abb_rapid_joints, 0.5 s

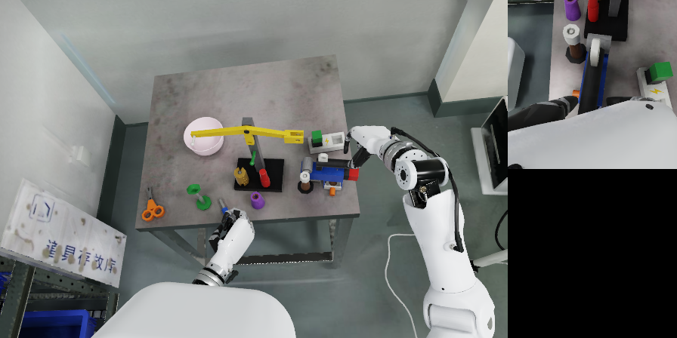R joints -58 -31 20 -91 35 16 72, 547 -190 134, -7 64 -77, 100 8 -1, 29, tips -39 125 190, -45 172 208, -50 121 152, -70 125 143, -91 130 136. L joints -17 22 -46 -128 -134 -23 -43, 412 99 23, 70 37 -61, 49 -87 3, 36, tips 21 93 202, 22 164 214, 33 118 159, 55 122 155, 77 127 151. Camera 123 -129 908, 44 18 -88, 9 -98 -15
T_ROB_R: MoveAbsJ [-58.2,-31.3,19.7,-91.4,35.2,16.1,72.1], vmax, fine, tool0;
T_ROB_R: g_MoveTo 29.1;
T_ROB_R: Set_thumb [-39.0,124.5,189.6];
T_ROB_R: Set_index [-44.8,172.0,207.6];
T_ROB_R: Set_middle [-50.0,121.4,151.9];
T_ROB_R: Set_ring [-70.3,125.1,143.3];
T_ROB_R: Set_little [-91.0,130.4,135.8];
T_ROB_L: MoveAbsJ [-16.7,22.4,-45.6,-128.1,-133.6,-23.5,-43.4], vmax, fine, tool0;
T_ROB_L: g_MoveTo 36.2;
T_ROB_L: Set_thumb [21.2,92.6,202.1];
T_ROB_L: Set_index [22.1,164.4,214.0];
T_ROB_L: Set_middle [33.0,118.1,159.2];
T_ROB_L: Set_ring [54.8,121.7,154.6];
T_ROB_L: Set_little [76.7,126.8,151.0];

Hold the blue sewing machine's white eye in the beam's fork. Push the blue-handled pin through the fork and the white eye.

T_ROB_R: MoveAbsJ [-56.9,-30.6,20.5,-92.5,36.0,17.1,71.0], vmax, fine, tool0;
T_ROB_R: g_MoveTo 34.4;
T_ROB_R: Set_thumb [-38.9,125.4,189.3];
T_ROB_R: Set_index [-44.8,171.9,207.6];
T_ROB_L: MoveAbsJ [-17.2,22.4,-45.4,-125.4,-133.9,-21.7,-41.9], vmax, fine, tool0;
T_ROB_L: g_MoveTo 34.1;
T_ROB_L: Set_thumb [21.1,91.8,202.1];
T_ROB_L: Set_index [22.0,165.2,214.1];
